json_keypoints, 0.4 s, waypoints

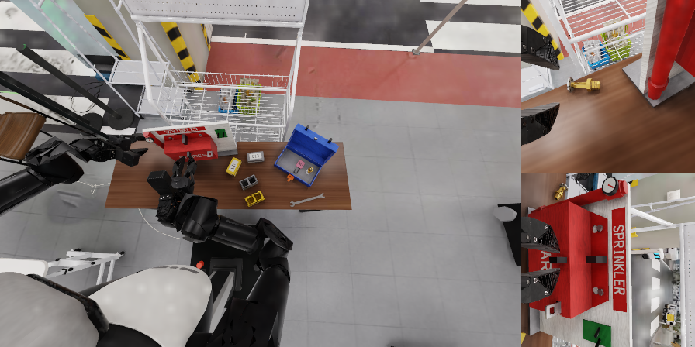R 459 47 234, 90 12 -41, 13 -99 0, 23. L 574 312 112, 48 -16 -86, -78 38 -50, 47. Camera 240 -253 854, 26 0 -97, 2 -100 0
{"right": {"points": [351.0, 32.5, 283.5, 456.6, 67.9, 233.8, 462.1, 25.4, 233.8]}, "left": {"points": [516.2, 330.8, 215.9, 547.7, 324.8, 95.6, 599.6, 299.4, 128.9]}}

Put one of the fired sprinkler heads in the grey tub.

{"right": {"points": [331.4, 30.3, 290.1, 436.5, 66.6, 239.9, 442.4, 23.2, 239.9]}, "left": {"points": [516.1, 330.9, 215.9, 547.5, 324.8, 95.5, 599.6, 299.4, 128.9]}}
